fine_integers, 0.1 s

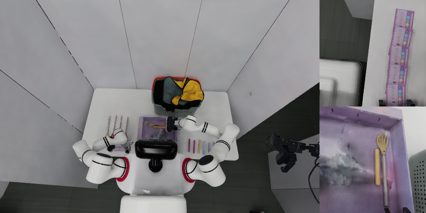R 361 -111 116, 31 23 -92, 95 -1 32, 25. L 199 221 13, 0 1 -100, 99 12 0, 42. Camera -104 -16 1292, 46 1 -89, 2 -100 0
36089,-11071,11563,21053,21583,6016,2482,19879,22079,1297,-20860,-23424,-60,4168

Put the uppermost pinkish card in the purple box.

36073,-10990,11611,21124,21562,6019,2504,19879,22079,1297,-20860,-23424,-60,4075
